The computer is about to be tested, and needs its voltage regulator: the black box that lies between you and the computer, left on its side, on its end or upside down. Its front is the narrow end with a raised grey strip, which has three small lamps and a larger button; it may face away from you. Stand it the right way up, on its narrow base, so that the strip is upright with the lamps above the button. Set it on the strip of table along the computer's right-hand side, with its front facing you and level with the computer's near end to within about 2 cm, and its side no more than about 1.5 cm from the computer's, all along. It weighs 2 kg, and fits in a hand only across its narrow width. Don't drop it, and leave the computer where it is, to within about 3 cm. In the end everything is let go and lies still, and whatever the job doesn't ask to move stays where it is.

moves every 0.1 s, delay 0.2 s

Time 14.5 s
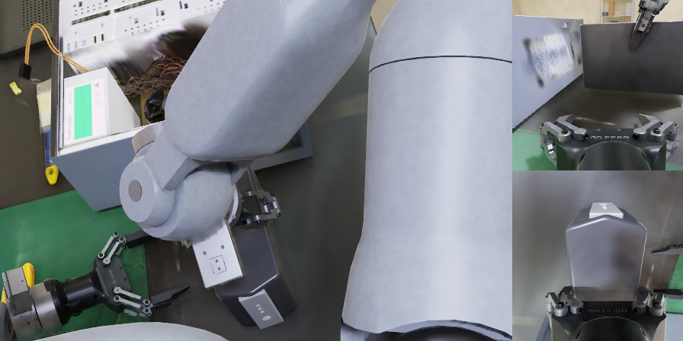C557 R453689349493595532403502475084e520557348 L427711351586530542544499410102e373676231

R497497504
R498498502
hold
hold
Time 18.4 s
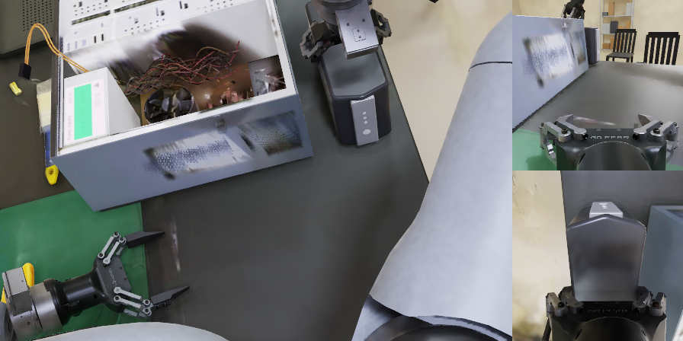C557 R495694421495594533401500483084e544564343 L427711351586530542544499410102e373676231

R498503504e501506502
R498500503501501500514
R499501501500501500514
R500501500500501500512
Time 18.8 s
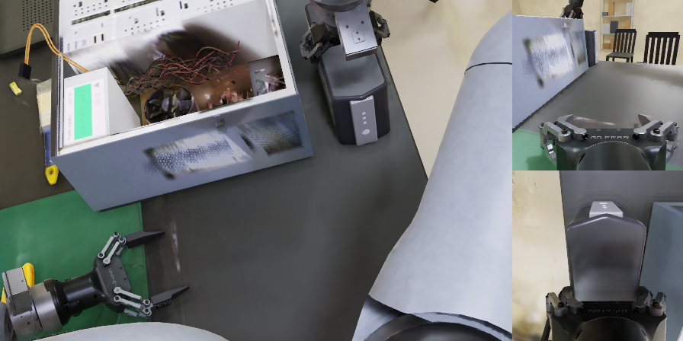C557 R494694422495594534401500484084e544565344 L427711351586530542544499410102e373676231

R504509492
R504511490497500499500
R504511489497500499500
R503509491
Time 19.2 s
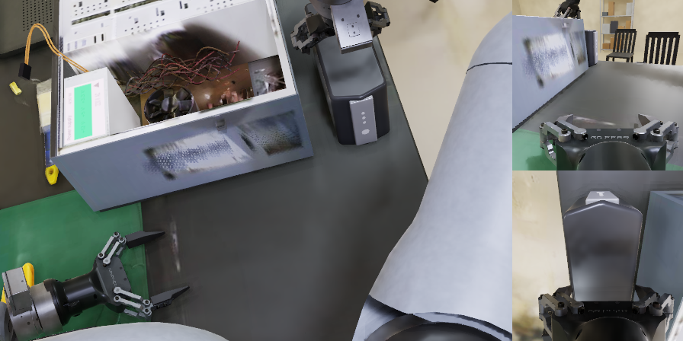C557 R493692425494593536401500484097e544565344 L427711351586530542544499410102e373676231

R501505495
R501503498
R501501499
hold
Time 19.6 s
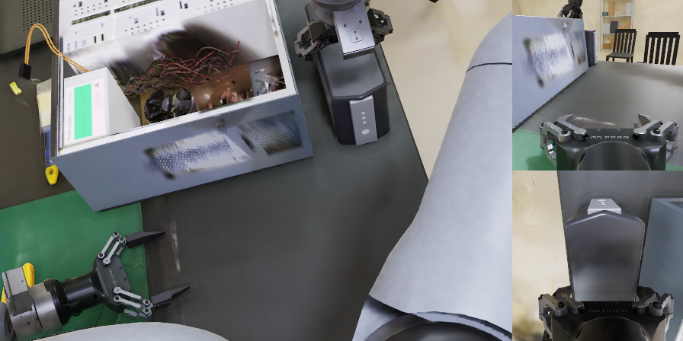C557 R494694423494594535401500484097e545566344 L427711351586530542544499410102e373676231

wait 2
R501490498499500508505
R501481495498500516505
R504477497498501519500
R502481497498500520500
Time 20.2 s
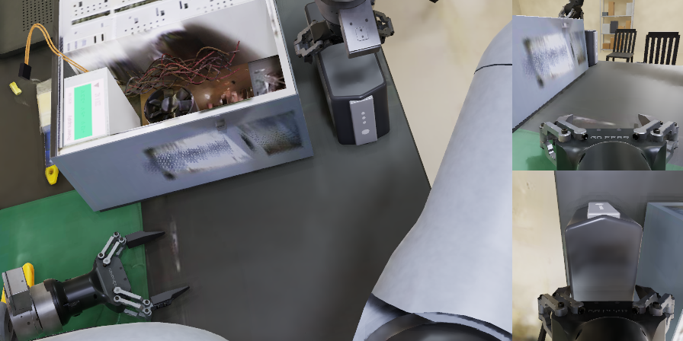C557 R494690421481593531402486484101e551567340 L427711351586530542544499410102e373676231

R502489500498501520500
R505496503499502518500
R504502503498501518500
R504505502498501519500
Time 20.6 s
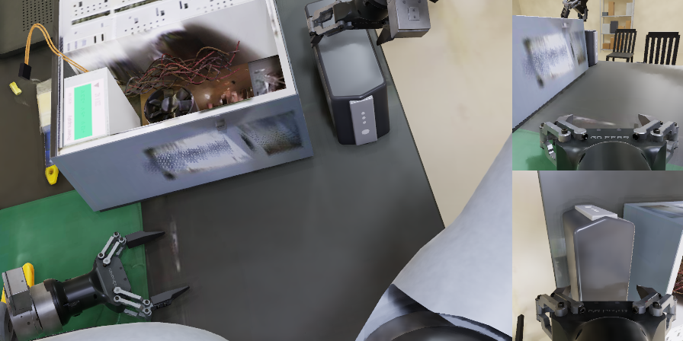C557 R494686420459587528409462485101e562570334 L427711351586530542544499410102e373676231

R506506504498501519500
R506507502498501518500e504519502
R502506503498501515500e499514505
R498507501498501512500
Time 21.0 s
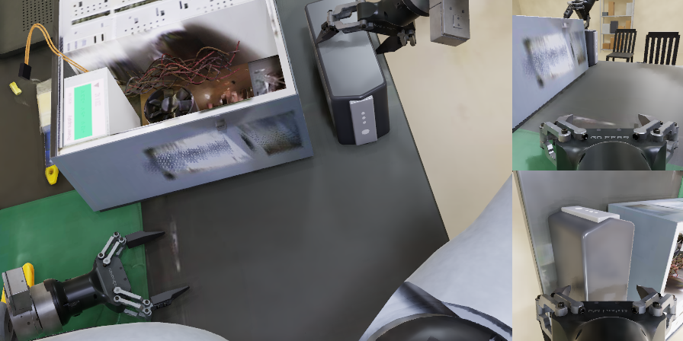C557 R494688420436573525423437487101e567578332 L427711351586530542544499410102e373676231

R487505500499501506500
R477501498
R467497496
R462496493500498502500
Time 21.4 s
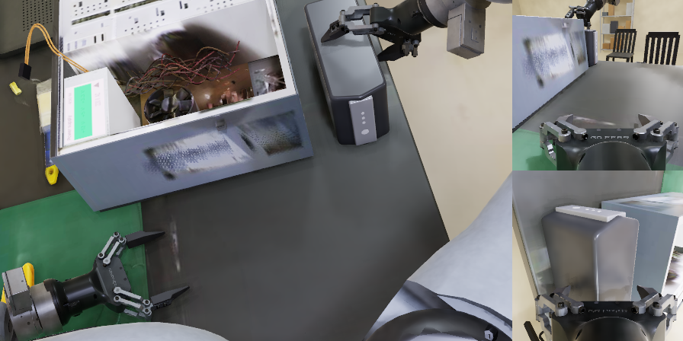C557 R493691421431568526428431490103e566582334 L427711351586530542544499410102e373676231

R473496494500498502500
R486496496e494495504
R495497499e496496503
R496498499
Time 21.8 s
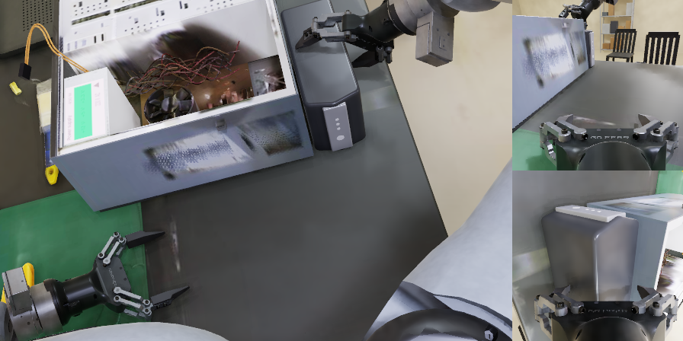C557 R484690419430567525429430490103e564581336 L427711351586530542544499410102e373676231

R496498499
R496498499
R496498499
R497498499
R497498499
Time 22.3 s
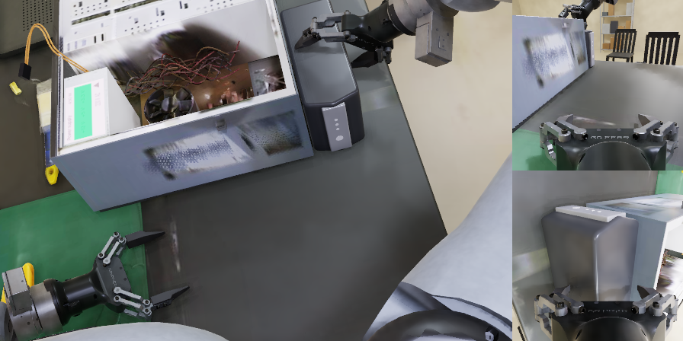C557 R484690419430567524429430490103e563580336 L427711351586530542544499410102e373676231

R498499500
R498499500
R509483501
R521468503
R530460507501500501500
R535464507
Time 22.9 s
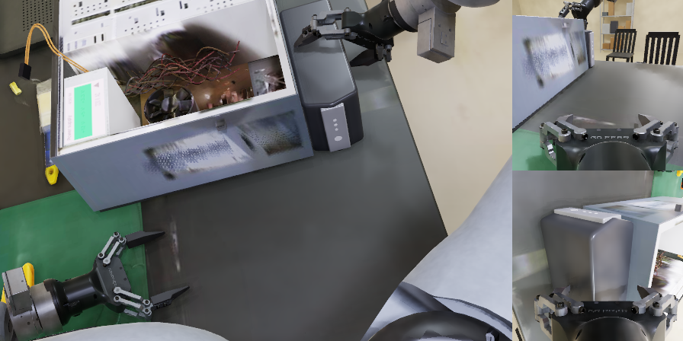C557 R485683418428566523431429489103e565578334 L427711351586530542544499410102e373676231

R537465509
R536463509e506480485
R525479507e501485492
R514495505
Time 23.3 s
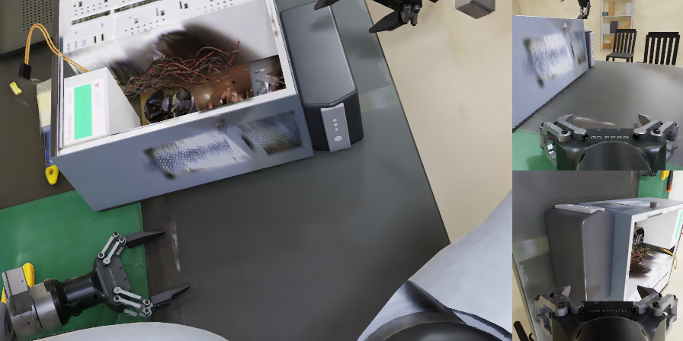C557 R496668420427565522432428488103e569574328 L427711351586530542544499410102e373676231

R507503501
R506502502
R506502502
R505502502
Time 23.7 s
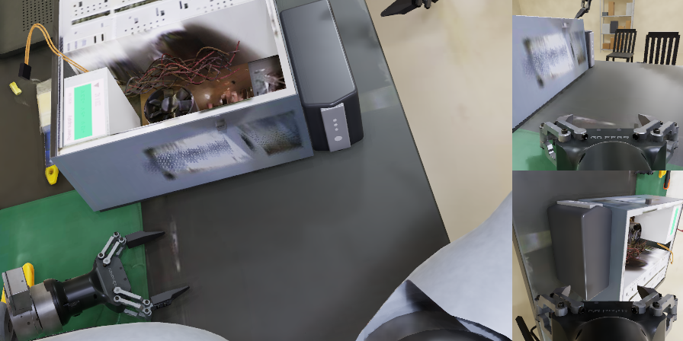C557 R499666421428565523431428488103e569571327 L427711351586530542544499410102e373676231

R503502501
R502501500
hold
hold
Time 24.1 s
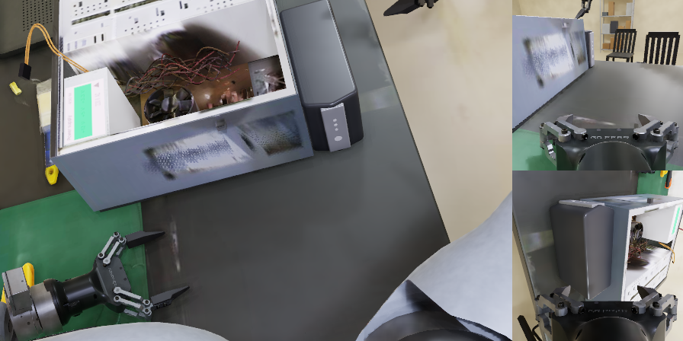C557 R500667421429566523431429489103e570571327 L427711351586530542544499410102e373676230

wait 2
L502499499501498499500e502499495
L504497498502493498500e507497481
L505492496502486496500e514493464
L503486494502481495500e519487451
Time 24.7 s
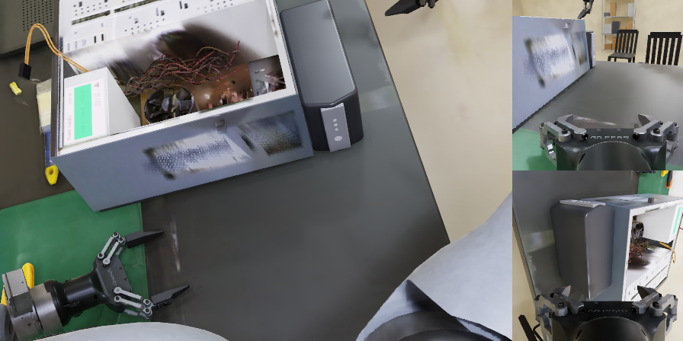C557 R500667421429566524430429489103e570571327 L428711351583528549551500414102e376674223

L496480492503477495500e521480443
L487476491502475495500e522474443
L481476490501477496500e520472449
L480478491501481497500e516475460
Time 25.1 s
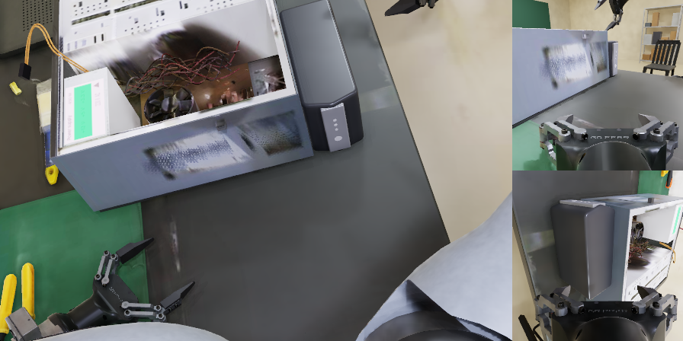C557 R500667421429566524431429489103e570571327 L425706349566522572574498433102e383668208

L486483495501488498500e510483475
L495492497500495499500e505493490
L498496500
hold
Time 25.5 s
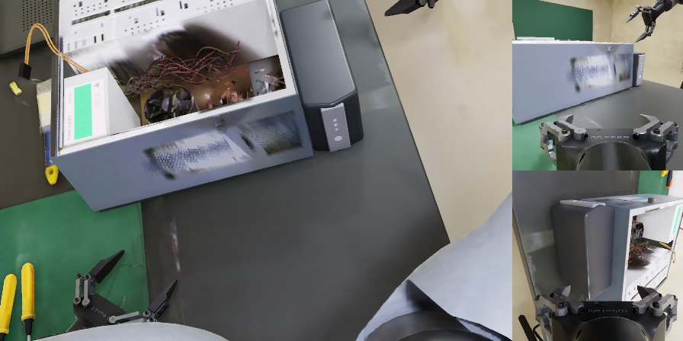C557 R500667421429566524431429489103e570571327 L420700346552520583585496447102e388661196

hold
hold
hold
hold
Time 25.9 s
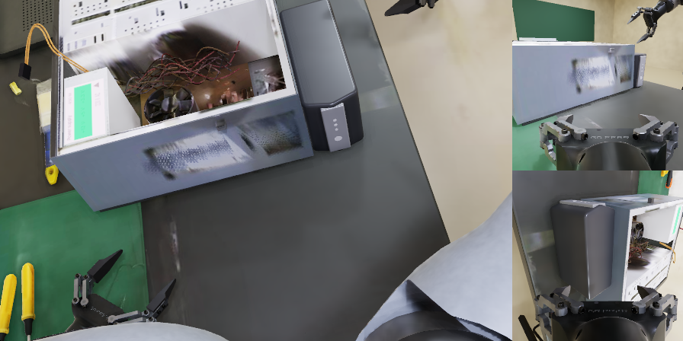C557 R500667421429566524431429489103e570571327 L420700346552521583585496447102e388661195

hold
hold
hold
hold
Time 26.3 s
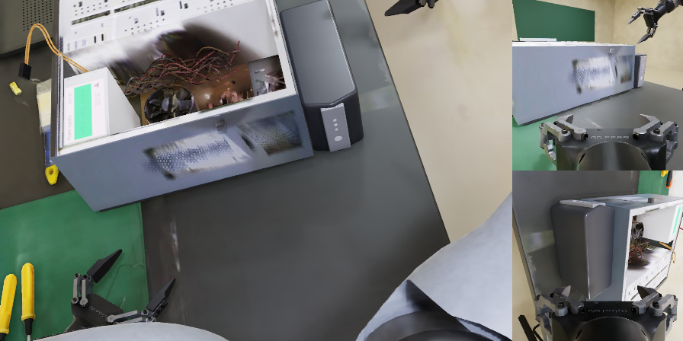C557 R500667421429566524431429489103e570571327 L419700346552520583585496448102e388661195

hold
hold
hold
hold
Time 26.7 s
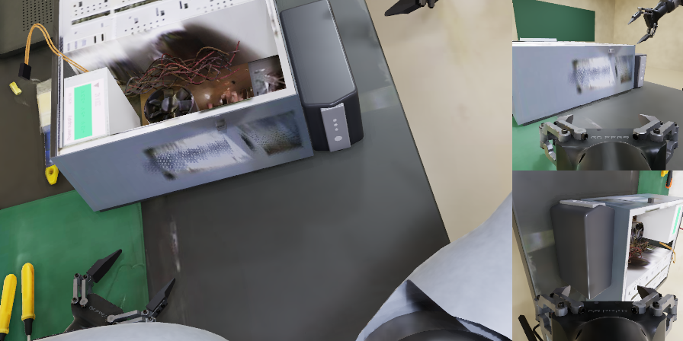C557 R500667421429566524431429489103e570571327 L419700346552520583585496448102e388661195

done
